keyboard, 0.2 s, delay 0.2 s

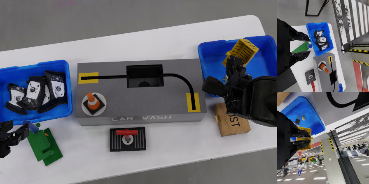R 335 931 486, 8 41 91, 32 -87 37, 12. L -368 876 228, 10 82 56, 99 0 -16, 43. Camera 1118, 0 93 36, 100 0 0

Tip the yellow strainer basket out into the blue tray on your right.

R> a9 r6 s3 k1 e3 j7 x12
